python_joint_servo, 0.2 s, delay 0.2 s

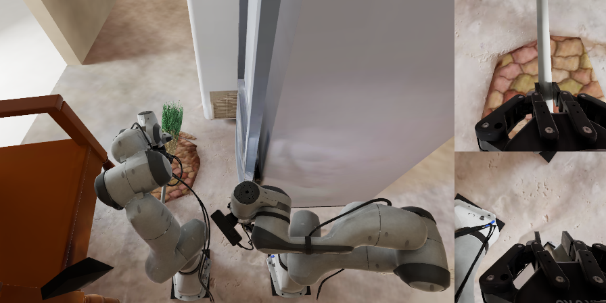R joints 76 -64 -7 -165 -9 103 129, 107 -6 290, 7 2 -100, 80 60 6, 38. L joints 43 18 -26 -120 10 112 14, 442 377 116, -39 -9 -92, 2 99 -11, 21. Camera -176 39 1238, 54 0 -84, -3 -100 -2
right.servo_j([1.325, -1.114, -0.117, -2.878, -0.164, 1.796, 2.246])
right.gripper.move(0.038)
left.servo_j([0.749, 0.311, -0.453, -2.096, 0.171, 1.948, 0.253])
left.gripper.move(0.021)

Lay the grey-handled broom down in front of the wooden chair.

left.servo_j([0.754, 0.207, -0.460, -2.274, 0.194, 2.034, 0.297])
left.gripper.move(0.000)
